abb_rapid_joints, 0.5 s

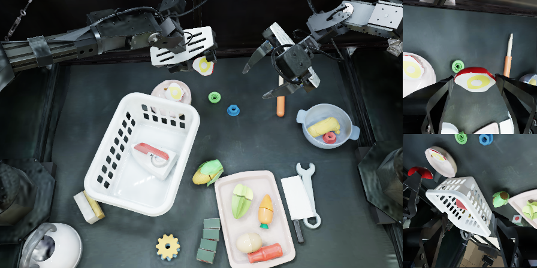R joints -48 -9 30 48 52 -122, 185 -120 199, -12 69 -72, -66 -60 -46, 61. L joints 30 18 -1 7 41 -68, 277 -5 156, 33 -44 -84, -5 -89 45, 55. Camera -226 4 791, 44 0 -90, -4 -100 -2
T_ROB_R: MoveAbsJ [-47.6,-9.4,30.0,48.0,51.9,-122.1], vmax, fine, tool0;
T_ROB_R: g_MoveTo 61.2;
T_ROB_L: MoveAbsJ [30.1,17.7,-1.3,7.3,40.7,-67.5], vmax, fine, tool0;
T_ROB_L: g_MoveTo 55.1;

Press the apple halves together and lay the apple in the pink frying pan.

T_ROB_R: MoveAbsJ [-59.0,-5.0,28.0,64.5,53.5,-135.0], vmax, fine, tool0;
T_ROB_R: g_MoveTo 61.4;
T_ROB_L: MoveAbsJ [25.8,16.8,-0.7,15.0,28.6,-79.1], vmax, fine, tool0;
T_ROB_L: g_MoveTo 49.6;
